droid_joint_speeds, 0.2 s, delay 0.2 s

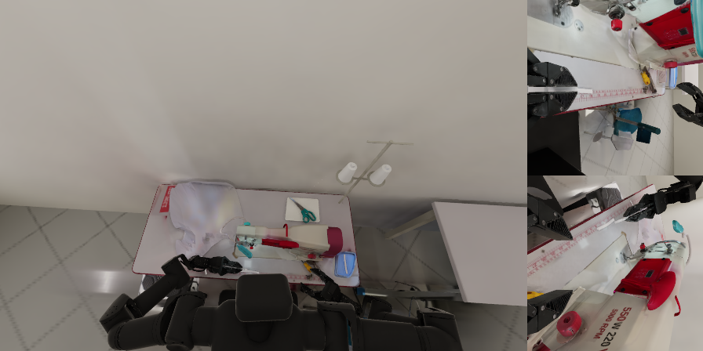R joints -13 -106 92 -130 -30 -35 -11, 185 -224 141, 50 68 -54, 81 -59 0, 75. L joints 23 63 -19 -119 14 -3 -47, 207 114 68, -2 -84 -54, -100 2 0, 9. Camera 79 4 1325, 48 1 -88, 5 -100 2

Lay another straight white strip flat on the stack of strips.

[0.00, 0.00, 0.00, 0.00, 0.00, 0.00, 0.00, 0.30, -0.20, -0.30, -0.28, -0.02, -0.25, 0.23, 0.01, 1.00]
